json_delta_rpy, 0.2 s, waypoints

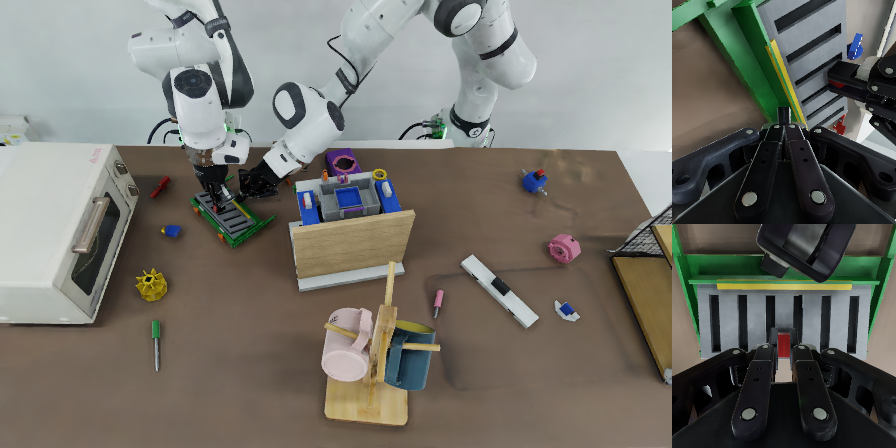R 385 -296 59, 7 -5 -100, 73 68 1, 12. L 338 -253 30, 15 -72 -68, 17 -66 73, 0. Camera 1031 -35 884, -58 3 -81, 1 100 2

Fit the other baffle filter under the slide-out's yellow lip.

{"right": {"position": {"x": -0.9, "y": 2.2, "z": -1.5}, "rotation": {"roll": 1.4, "pitch": 1.5, "yaw": 0.5}, "grip": 0.00}, "left": {"position": {"x": 2.1, "y": 1.6, "z": -0.3}, "rotation": {"roll": 0.0, "pitch": 0.0, "yaw": 0.2}}}
